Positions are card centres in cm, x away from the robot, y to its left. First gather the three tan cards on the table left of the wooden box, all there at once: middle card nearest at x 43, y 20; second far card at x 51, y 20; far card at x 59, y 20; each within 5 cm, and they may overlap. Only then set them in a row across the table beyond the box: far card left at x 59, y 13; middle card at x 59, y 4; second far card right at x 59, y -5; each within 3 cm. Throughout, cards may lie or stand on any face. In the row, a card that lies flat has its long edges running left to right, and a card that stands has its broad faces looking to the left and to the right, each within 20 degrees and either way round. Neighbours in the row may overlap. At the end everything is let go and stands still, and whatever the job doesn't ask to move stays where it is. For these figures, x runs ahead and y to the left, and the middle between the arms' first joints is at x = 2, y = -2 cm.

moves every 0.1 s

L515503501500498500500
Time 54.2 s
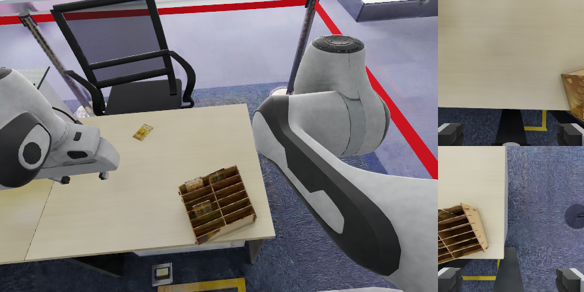C554 R541620327501600502600499509079e550546208 L415622315500600497599500511078e426546199

L530505501500497500500
L544508502500495500500
L540509501500496500500
L540514501501495500500
L540519501501494500500
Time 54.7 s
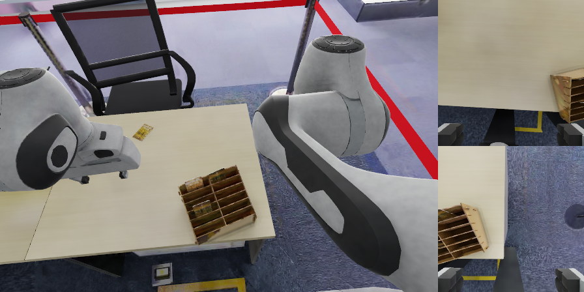C554 R541620327501600502600499509078e550546208 L428623315500600498599500515078e427546199

L543524501500493499500
L536522501500495499500
L536525502500495499493
L537527502500494499493
L542530502499493500500
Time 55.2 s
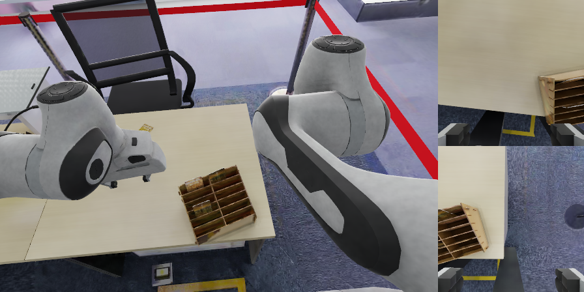C554 R541620327501600502600499509078e550546208 L441630316500600500598500520069e427545201

L535526502499494500500
L536528502499495500496
L537529503499494499500
L541532502499494499500
L535528501499494499500
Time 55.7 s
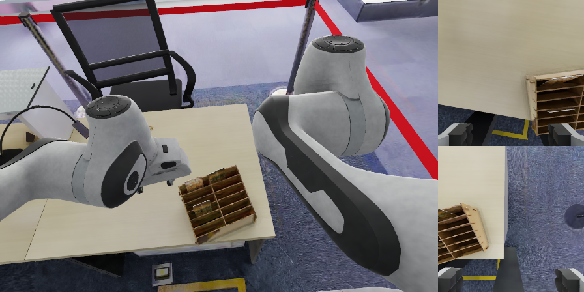C554 R541620327501600502600499509078e550546208 L455638316499600500597501526064e429543208

L536528501499494499500
L538528502499494499500
L541529502499494499500
L536526502499495499500
L535523503498495499500
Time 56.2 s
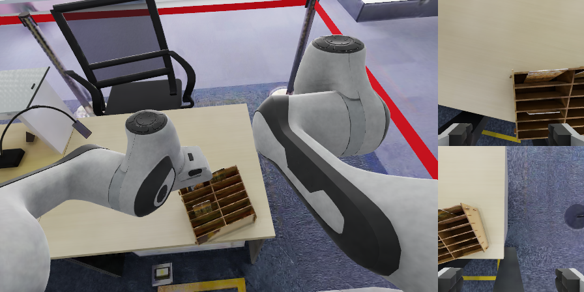C554 R541620327501600502600499509078e550546208 L466646316499600501595501530064e430541215

L532519504498495498500
L530516504498495498500
L527514504499496498500
L523513503499496499500
L519511502499497499500
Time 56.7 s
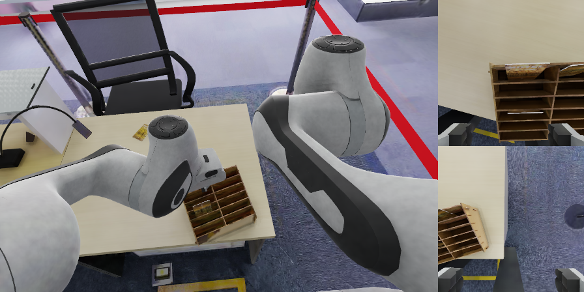C554 R541620327501600502600499509078e550546208 L474650316499600501594500534064e432540222

L517510502499497499500
L515509502
L514509502
L514509502
L512509502
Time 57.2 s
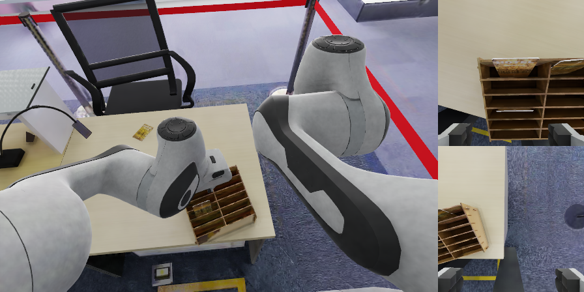C554 R541620327501600502600499509078e550546208 L479652317500600501593499536064e433539225

L509508502
L507507502
L505506502
L504505502
L504504501
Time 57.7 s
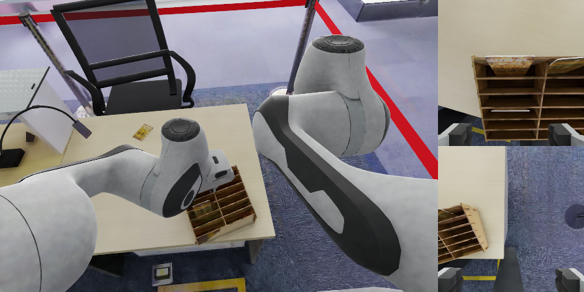C554 R541620327501600502600499509078e550546208 L480653317500600501593499536064e433539227

L503503501
L502502501
hold
hold
hold
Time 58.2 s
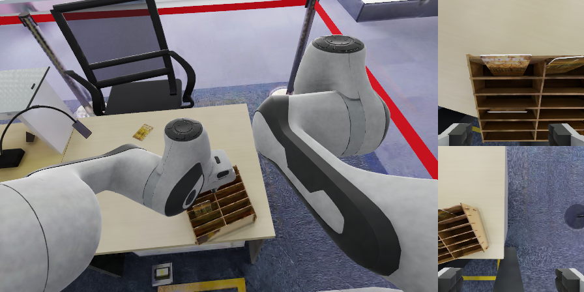C554 R541620327501600502600499509078e550546208 L481654317500600500593500537064e434539229

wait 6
L498510498
L497520497
L497527496500499500500
L497529495
L498524496
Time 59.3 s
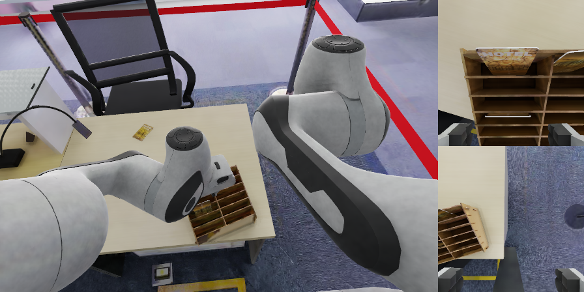C554 R541620327501600502600499509078e550546208 L481659316500600501593499537064e434539232

L498520498
L498517500
L497515500
L497514500
L497514500
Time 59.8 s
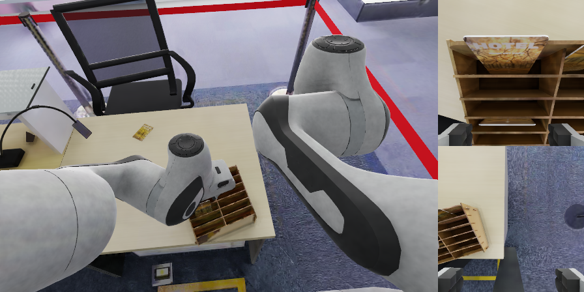C554 R541620327501600502600499509078e550546208 L481664316500600501593499537064e434539237

L497513500
L497512500
L497511499
L497510499
L497508499
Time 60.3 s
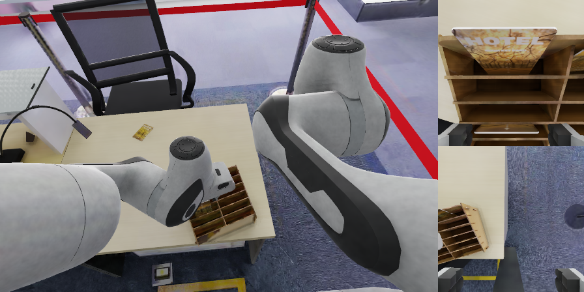C554 R541620327501600502600499509078e550546208 L481666316500600501593499537064e435540240

L497506499
L497505499
L497504500
L497504500
L498503500
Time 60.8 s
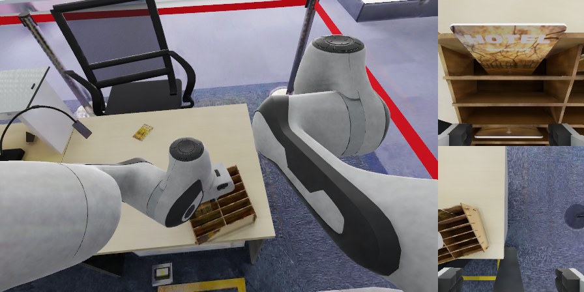C554 R541620327501600502600499509078e550546208 L480668316500600500593500537064e435540241

hold
hold
hold
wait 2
L500499500500500500495
L500499500500500500495
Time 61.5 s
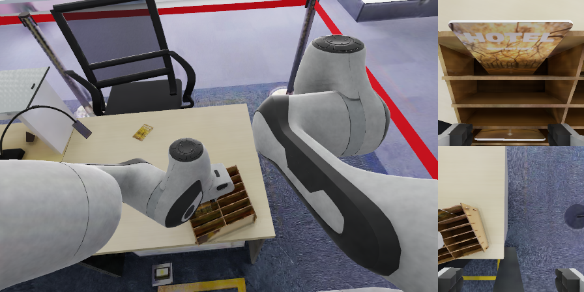C554 R541620327501600502600499509078e550546208 L480668316500600500593500537063e435540241

L500499500500500500494
L500499500500500500494
L500499500500500500494
L500499500500500500494
L500499500500500500495
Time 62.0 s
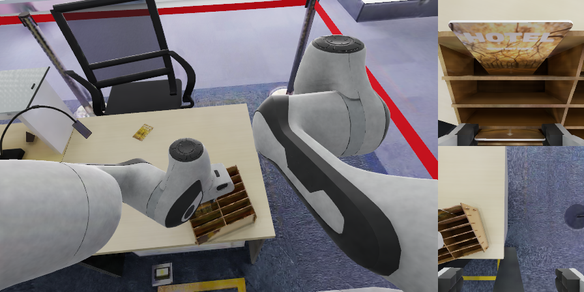C554 R541620327501600502600499509078e550546208 L480668316500600500593500537053e435540241

L500499500500500500495
L500499500500500500507
hold
hold
hold
L500477500
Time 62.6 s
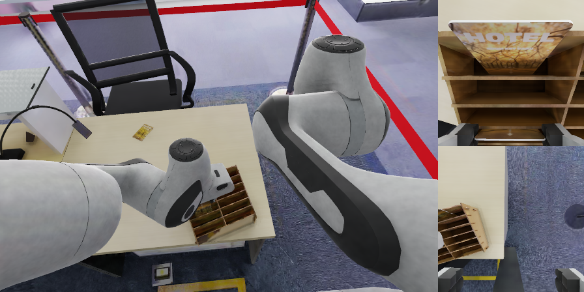C554 R541620327501600502600499509078e550546208 L480668316500600500593500537053e435540240

L500456500
L500436499
L500423498
L489425498500495498500
L478432499498488496500
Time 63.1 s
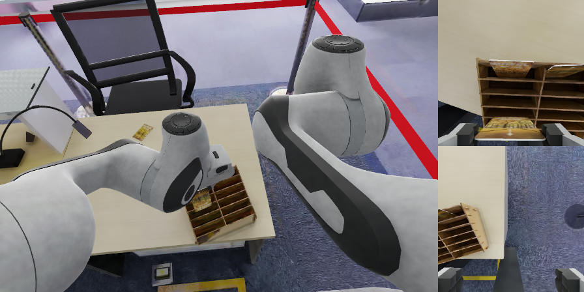C554 R541620327501600502600499509078e550546208 L479648318500600500591500542053e433540225

L465450501497484494500
L459466503496482494500
L462479503496483494500
L461490503495482494500
L459497503495481494500
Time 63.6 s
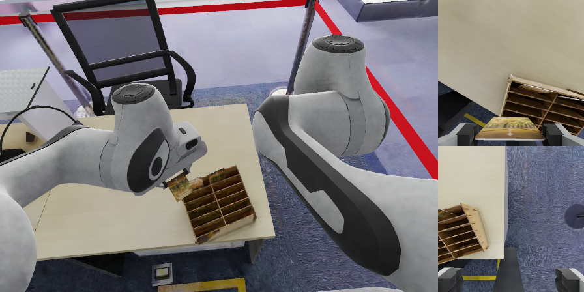C554 R541620327501600502600499509078e550546208 L465636321505600498579497561053e431541215

L463500502496483494500
L461504502496482494500
L461507502496481494500
L465508502497483494500
L465513503497482494500
